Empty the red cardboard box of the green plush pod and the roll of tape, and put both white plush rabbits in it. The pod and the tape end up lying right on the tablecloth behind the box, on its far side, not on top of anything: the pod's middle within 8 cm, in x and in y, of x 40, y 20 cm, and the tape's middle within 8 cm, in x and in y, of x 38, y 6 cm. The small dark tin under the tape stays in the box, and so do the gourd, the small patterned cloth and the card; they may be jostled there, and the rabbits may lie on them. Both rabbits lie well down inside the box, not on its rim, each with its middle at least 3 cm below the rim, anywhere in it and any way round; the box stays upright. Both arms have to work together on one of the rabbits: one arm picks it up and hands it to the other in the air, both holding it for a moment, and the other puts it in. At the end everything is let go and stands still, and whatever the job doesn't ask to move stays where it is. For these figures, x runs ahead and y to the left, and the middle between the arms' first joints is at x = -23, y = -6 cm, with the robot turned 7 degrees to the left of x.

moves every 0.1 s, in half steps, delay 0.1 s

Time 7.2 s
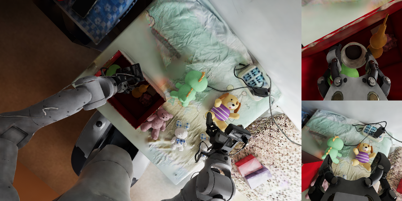C601 R573656205530558575593501462121e519650094 L482691240548586516531501405066e379634197

L498504497
L500504496
L500504496
L498504497
L500504496
L500504496
L498504497
L500504496
L500504496
L498504497
L500504496
L500504496
L500504496
L500504496
L500504496
L499504498
L499504498
L499504498
L499504498
L499502498
L497458492
L495414489499500498490
L503370501
L502356506
L513374518506500498490
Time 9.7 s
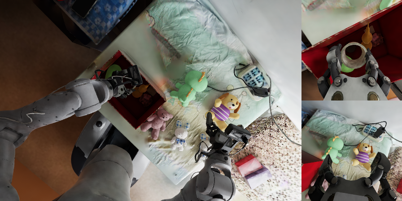C601 R573656205530558575593501462121e519650094 L480671237547587514531499405066e378632201

L522402527
L517446520e510474546
L510474512e496476531
L499494506
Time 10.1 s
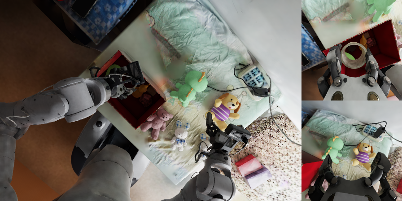C601 R573656205530558575593501462121e519650094 L483659240547587516531501405066e381629207

L502494503
L502494503
L502494503
L502494503
L502494503
L501496502
hold
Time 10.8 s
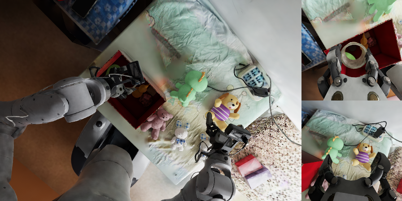C601 R573656205530558575593501462121e519650094 L483659240547587516531501405066e382628209

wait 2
L536494522
L569488546
L601486566501502497490e595482563
L614490575e604468567
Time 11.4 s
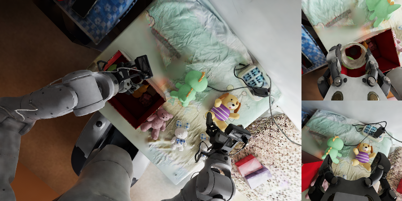C601 R573656205530558575593501462121e519650094 L495657247548586516531500405066e393628214

L616502578
L619512571
L611540567
L606558563499500503490
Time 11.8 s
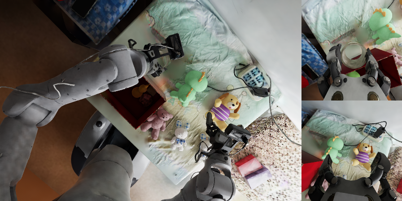C601 R573656205530558575593501462121e519650094 L518660263549585516530501405066e415622222

L582590550e600470501
L565606539
L535612525
L520600513
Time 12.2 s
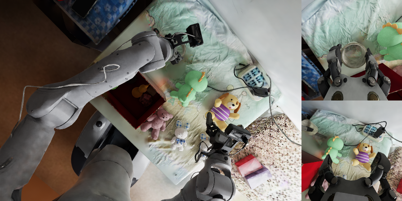C601 R573656205530558575593501462121e519650094 L532680271549586516530500405066e433618221

L511576510
L506560506
L505540504
L503530501500502500490
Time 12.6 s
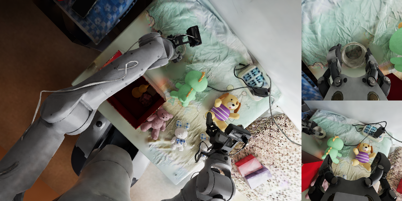C601 R573656205530558575593501462121e519650094 L534693272548586516531500405066e442615218

L501516502500502500520
L498510501499500503520
L501504502501500502517
hold
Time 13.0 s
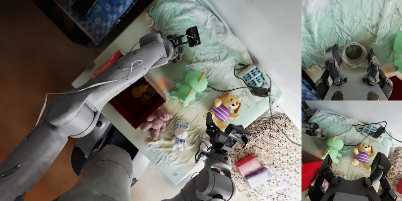C601 R573656205530558575593501462121e519650094 L535695273548586515530500405084e444614218

hold
hold
L487464494501496502500
L486460492
L483438487499496498500
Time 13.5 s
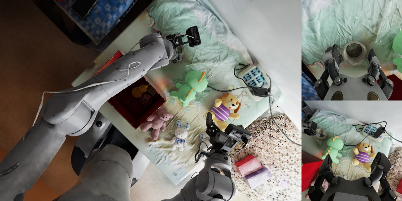C601 R573656205530558575593501462121e519650094 L533690273547586517532502405084e439617219

L458416475497488502500
L443386470500484500500
L420404456499482498500
L402424446497480499500
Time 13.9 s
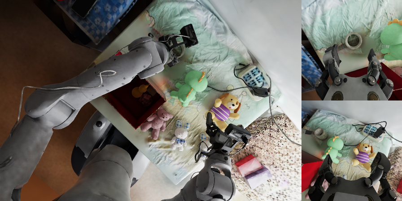C601 R573656205530558575593501462121e519650094 L522671267543587522543501410084e422622221

L383456439495476503500
L379470437497476502500
L374488436498476504500
L372496437498476504500
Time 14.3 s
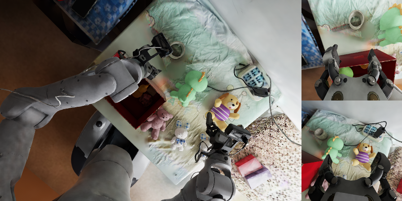C601 R573656205530558575593501462121e519650094 L497663255537589527560500420084e399626218

L373506434495474503500e377476481
L371510435495474503500e374460481
L384514444497480507500
L403516448496482505500
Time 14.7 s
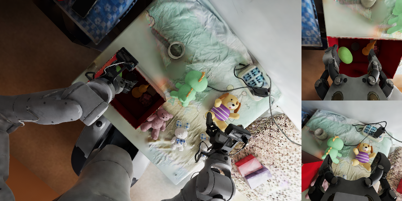C601 R573656205530558575593501462121e519650094 L473665244530590531573499432084e378622213

L430512464497486502500
L448510471497490502500
L474504486e473480496
L491502494e488486503
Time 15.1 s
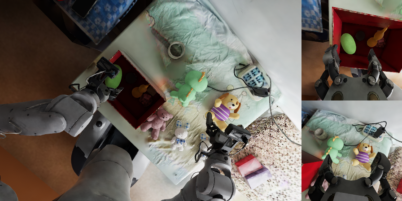C601 R573656205530558575593501462121e519650094 L462666238526591531579499439084e368618209

hold
hold
hold
L510538494499502503500
L520576487
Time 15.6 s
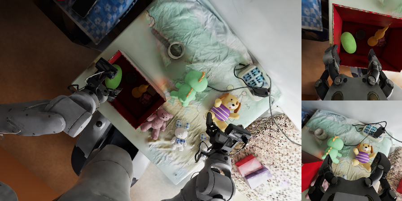C601 R573656205530558575593501462121e519650094 L463668238526591532579500438084e368619209

L506604491496494509500
L488612503496486517500
L485594510496486517500
L491572508499488513500
